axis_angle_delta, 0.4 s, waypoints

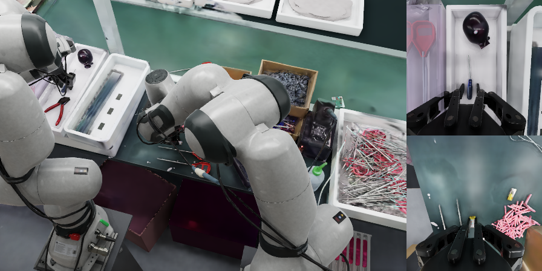R 388 126 14, 0 -11 -99, 100 -3 0, 14. L 459 584 104, 15 0 -99, -2 -100 0, 37. Camera -240 -148 1151, 51 14 -85, 26 -96 0

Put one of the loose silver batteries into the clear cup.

right position: 0.0 -0.6 4.2; rotation: -0.08 0.53 -0.85 0.4; gripper: 0.0
left position: -0.5 0.0 3.3; rotation: -0.53 -0.34 0.78 0.6; gripper: 3.6
